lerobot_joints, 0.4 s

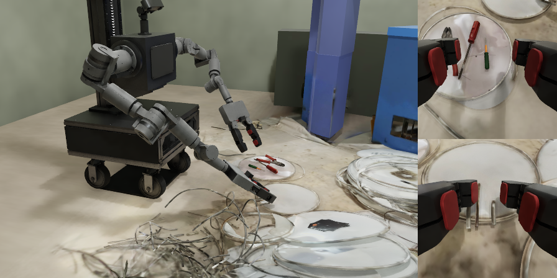R joints 149 -92 -48 28 -93 -11 25, 655 -14 47, 62 49 -61, 62 -79 0, 52. L joints -93 -19 162 -123 22 36 -76, 467 360 146, 55 -28 -79, -49 -87 -3, 106. Camera 941 -1677 952, -32 88 -34, 94 34 0
{"right_j1.pos": 149.4, "right_j2.pos": -92.4, "right_j3.pos": -47.8, "right_j4.pos": 27.6, "right_j5.pos": -92.6, "right_j6.pos": -11.3, "right_j7.pos": 25.2, "right_grip.pos": 49, "left_j1.pos": -93.1, "left_j2.pos": -19.1, "left_j3.pos": 162.4, "left_j4.pos": -123.4, "left_j5.pos": 22.0, "left_j6.pos": 35.7, "left_j7.pos": -76.1, "left_grip.pos": 100}

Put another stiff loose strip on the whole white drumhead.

{"right_j1.pos": 134.5, "right_j2.pos": -76.1, "right_j3.pos": -19.6, "right_j4.pos": 51.2, "right_j5.pos": -75.4, "right_j6.pos": -21.4, "right_j7.pos": -30.2, "right_grip.pos": 49, "left_j1.pos": -94.7, "left_j2.pos": -19.6, "left_j3.pos": 165.3, "left_j4.pos": -123.5, "left_j5.pos": 24.7, "left_j6.pos": 37.0, "left_j7.pos": -78.4, "left_grip.pos": 100}
